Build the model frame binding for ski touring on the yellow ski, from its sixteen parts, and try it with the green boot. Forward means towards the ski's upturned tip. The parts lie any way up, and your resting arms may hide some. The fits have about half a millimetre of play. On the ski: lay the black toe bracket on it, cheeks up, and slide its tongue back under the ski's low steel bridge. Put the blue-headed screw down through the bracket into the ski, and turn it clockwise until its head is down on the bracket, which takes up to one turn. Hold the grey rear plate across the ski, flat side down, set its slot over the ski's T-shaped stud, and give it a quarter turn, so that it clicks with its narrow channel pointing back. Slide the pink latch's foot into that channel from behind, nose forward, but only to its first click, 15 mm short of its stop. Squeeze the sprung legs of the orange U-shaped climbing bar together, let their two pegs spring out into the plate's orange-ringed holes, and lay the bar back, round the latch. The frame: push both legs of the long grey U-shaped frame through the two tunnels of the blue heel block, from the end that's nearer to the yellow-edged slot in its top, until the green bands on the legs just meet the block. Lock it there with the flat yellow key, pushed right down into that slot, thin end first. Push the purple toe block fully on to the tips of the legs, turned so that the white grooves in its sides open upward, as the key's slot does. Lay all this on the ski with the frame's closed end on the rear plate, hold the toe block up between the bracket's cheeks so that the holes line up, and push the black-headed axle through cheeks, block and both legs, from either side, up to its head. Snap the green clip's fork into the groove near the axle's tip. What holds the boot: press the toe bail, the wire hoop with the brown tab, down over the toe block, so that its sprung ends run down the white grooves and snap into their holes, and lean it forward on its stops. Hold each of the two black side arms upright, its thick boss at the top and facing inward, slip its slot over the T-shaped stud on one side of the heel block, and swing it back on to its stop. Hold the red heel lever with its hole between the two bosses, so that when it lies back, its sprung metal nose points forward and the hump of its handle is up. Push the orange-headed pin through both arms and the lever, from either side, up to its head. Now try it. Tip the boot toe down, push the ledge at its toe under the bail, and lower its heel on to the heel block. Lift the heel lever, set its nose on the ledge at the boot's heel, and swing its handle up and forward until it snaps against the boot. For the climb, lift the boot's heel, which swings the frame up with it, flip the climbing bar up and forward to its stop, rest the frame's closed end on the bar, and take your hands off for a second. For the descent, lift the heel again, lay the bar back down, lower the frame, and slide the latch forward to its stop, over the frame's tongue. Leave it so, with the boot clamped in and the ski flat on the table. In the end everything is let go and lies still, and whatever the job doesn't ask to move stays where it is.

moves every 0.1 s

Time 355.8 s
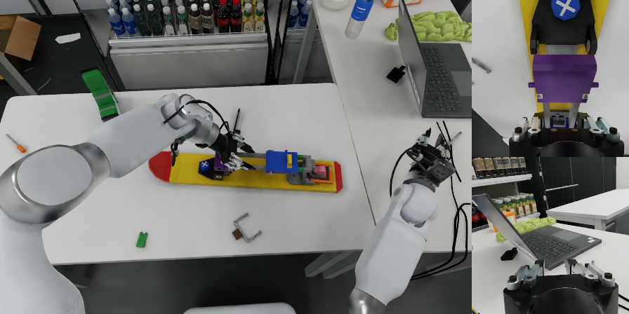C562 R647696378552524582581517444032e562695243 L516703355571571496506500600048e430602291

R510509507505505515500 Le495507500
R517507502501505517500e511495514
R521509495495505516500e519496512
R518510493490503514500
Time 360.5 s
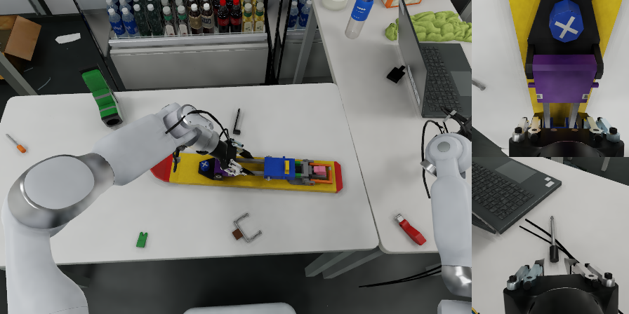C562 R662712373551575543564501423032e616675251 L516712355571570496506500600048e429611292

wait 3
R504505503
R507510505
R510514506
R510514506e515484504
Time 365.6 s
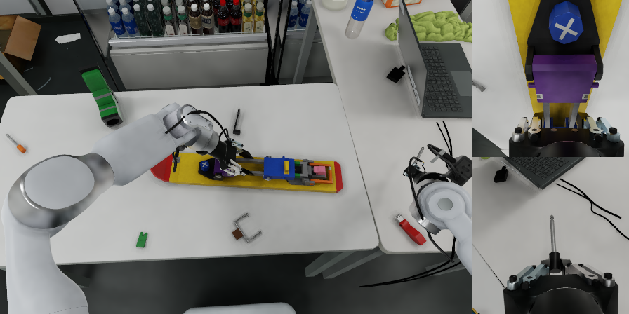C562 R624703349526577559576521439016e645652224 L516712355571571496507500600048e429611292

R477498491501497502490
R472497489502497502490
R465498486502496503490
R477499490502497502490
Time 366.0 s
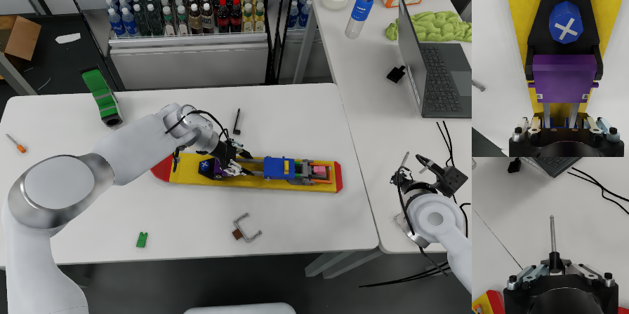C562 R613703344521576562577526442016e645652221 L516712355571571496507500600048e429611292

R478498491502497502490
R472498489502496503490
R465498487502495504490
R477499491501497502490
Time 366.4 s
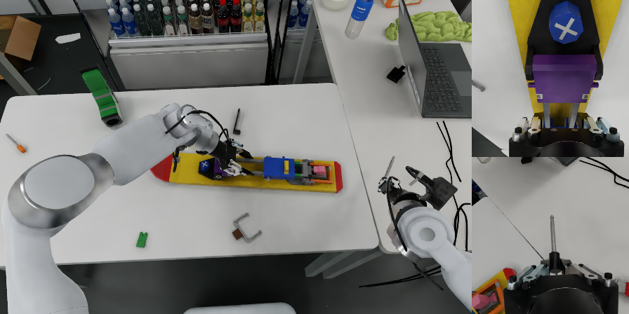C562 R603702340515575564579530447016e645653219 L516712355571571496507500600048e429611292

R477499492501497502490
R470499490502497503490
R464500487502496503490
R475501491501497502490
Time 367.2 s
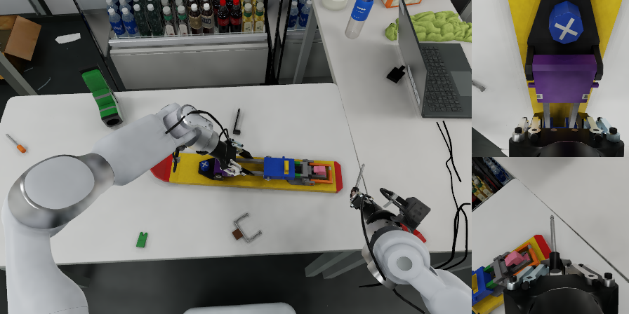C562 R581702332503573569581539455016e642659217 L516712355571571496507500600048e429611292

R475501491501497503490
R469500490502497503490
R462501487502496504490
R476500492501497503490
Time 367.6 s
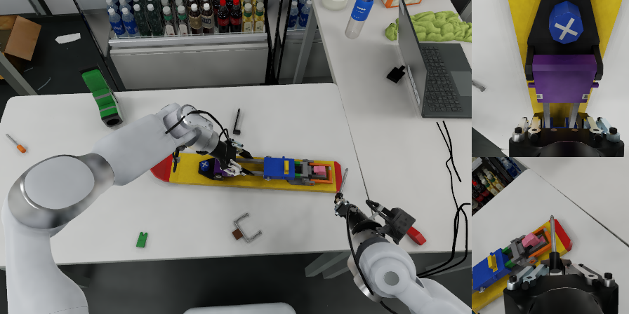C562 R569702328497571571581543460016e639663217 L516712355571571496507500600048e429611292

R476501492501497502490
R470500491502496503490
R462501488502495504490
R476500492501497502490
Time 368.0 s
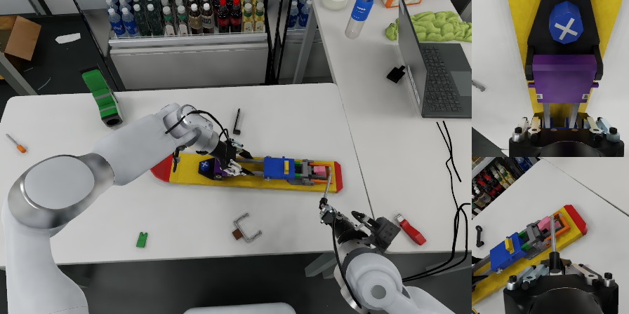C562 R558702324491569572581547465016e635668217 L516712355571571496507500600048e429611292

R474501491500497503490
R469499492502497503490
R463500490502496504490
R476501493501497503490
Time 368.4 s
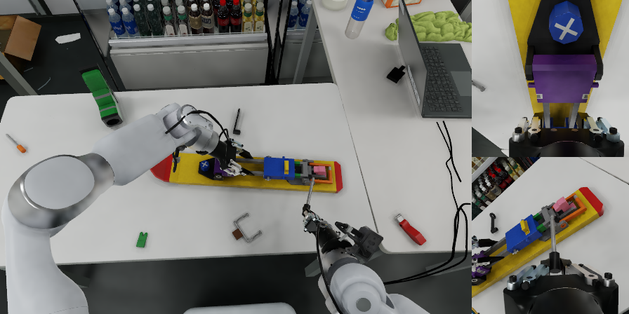C562 R547703320485567572580551469016e630674217 L516712355571571496507500600048e429611292

R476500494502497503490e487513497
R469500493502496503490e482517496
R462504488501495504490
R476502493501497502490
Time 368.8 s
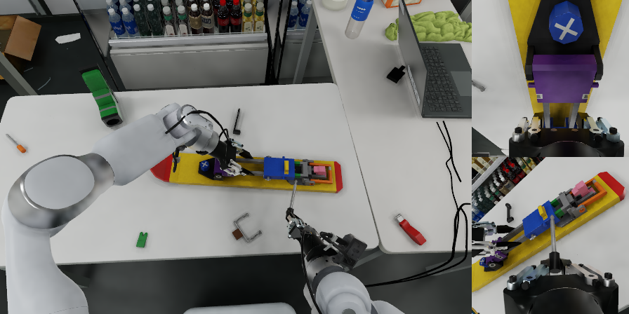C562 R535703317479564574579556474016e624680216 L516712355571571496507500600048e429611292

R476504493501498502490
R470503493502497503490
R463505491501495504490
R477503495501497502490
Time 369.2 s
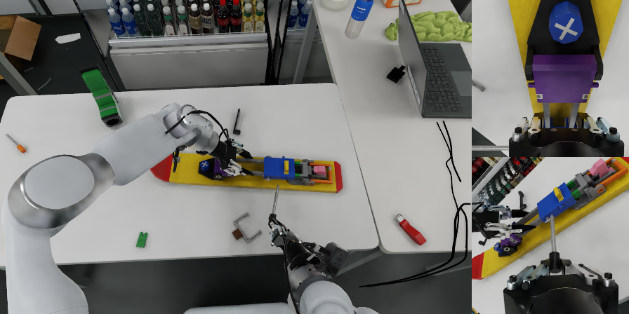C562 R523704313473562574578559479016e618684215 L516712355571571496507500600048e429611292

R476504496501498502490
R469504496502497503490
R463506494502496504490
R477505497501497502490
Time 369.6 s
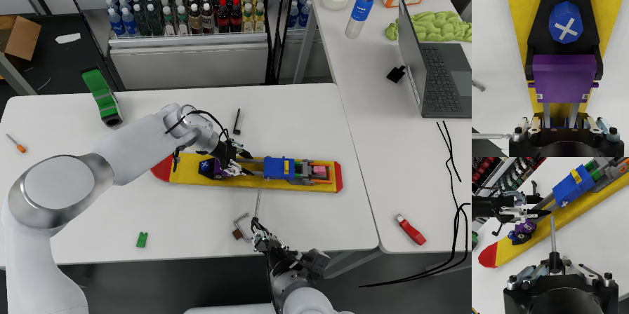C562 R512705311467559574576563483016e612689215 L516712355571571496507500600048e429611292

R477507499501497502490e484509498
R470507501502497502490e480511498
R464513498501496503490
R476509499501497502490
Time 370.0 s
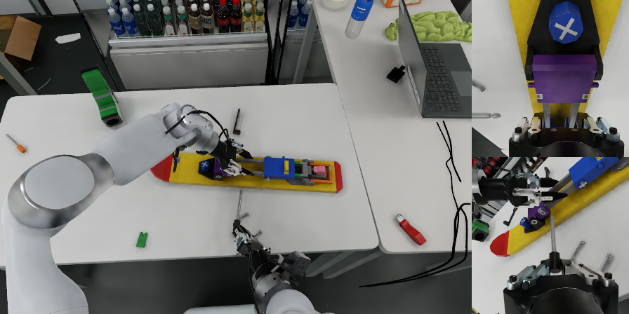C562 R500708310462556574574566488016e605692215 L516712355571571496507500600048e429611292

R479509502501497501490
R473508503502497502490
R473509503502497502490
R479508502501497502490
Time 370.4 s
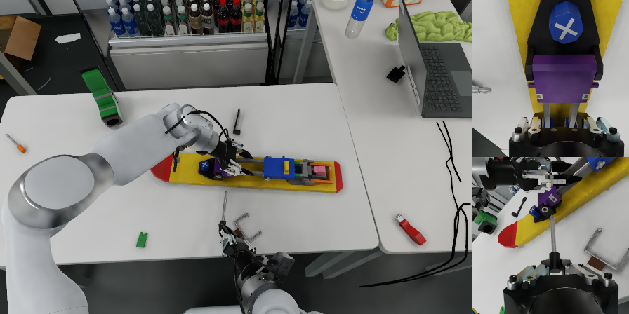C562 R490711311457553573572569493016e600695216 L516712355571571496507500600048e429611292

R487505508e489504502
R491504511501499501490e490504503
R494502512
R497503510
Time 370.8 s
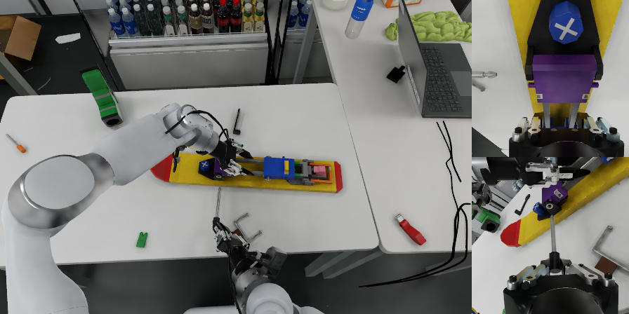C562 R486712314455551573571570494016e596696217 L516712355571571496507500600048e429611292

R496501509
R497501506
R499501506
R500500507
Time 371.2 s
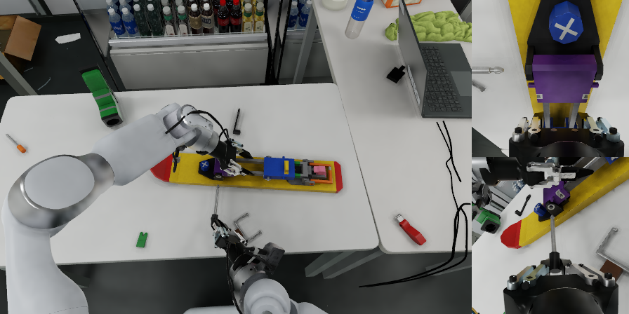C562 R485712316455551573571570494016e595696219 L516712355571571496507500600048e429611292

R501500509
R500499507
R500500504
hold
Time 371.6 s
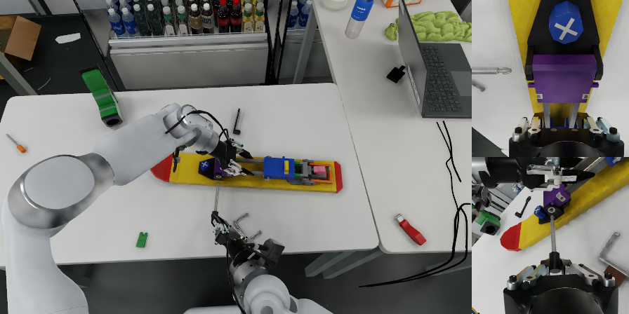C562 R485712318455551573571570494016e594696220 L516712355571571496507500600048e429611292

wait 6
R501500506
R502499511500499501490
R503499511
R503500509
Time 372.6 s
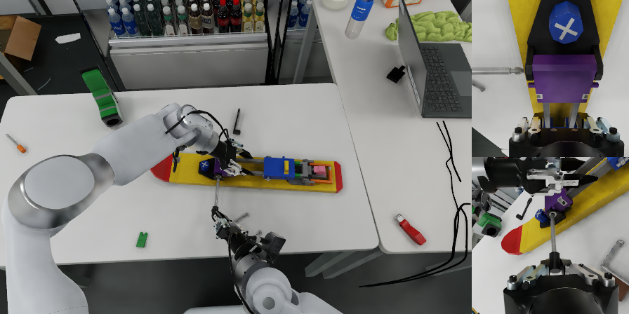C562 R486712322454551573570571495016e595696222 L516712355571571496507500600048e429611292

R502501506
R501500506
R501500506
R501500507
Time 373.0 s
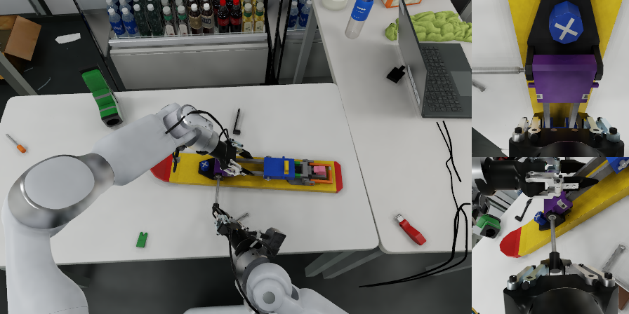C562 R486712324454551573570571495016e594696224 L516712355571571496507500600048e429611292

R501500507
R501500507
R501500507
R501500507
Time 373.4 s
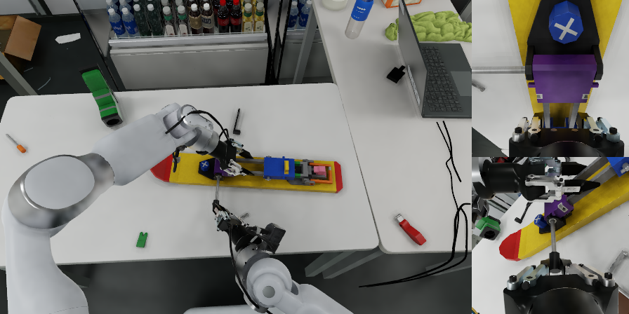C562 R486712327454551573570571495016e594696225 L516712355571571496507499600048e429611292

R501500504
hold
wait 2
R501500508
R502500515
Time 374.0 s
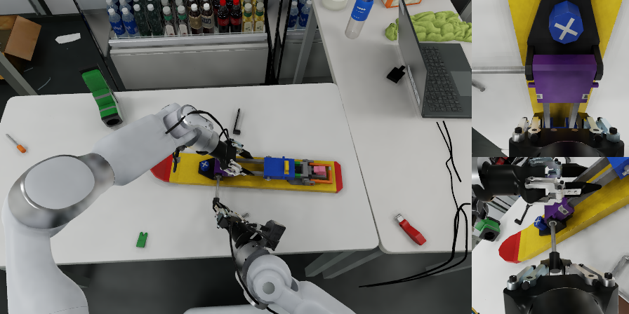C562 R486712329454551573570571495017e593696226 L516712355571571496507499600048e429612292

R502500518
R502500518
R502500518
R502500518
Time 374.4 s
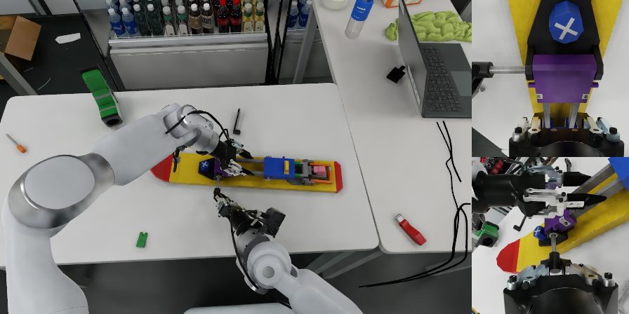C562 R487712336454551573570571495017e592695231 L516712355571571496507499600048e429612292

R502500517
R502500515
R501500511
R501500509
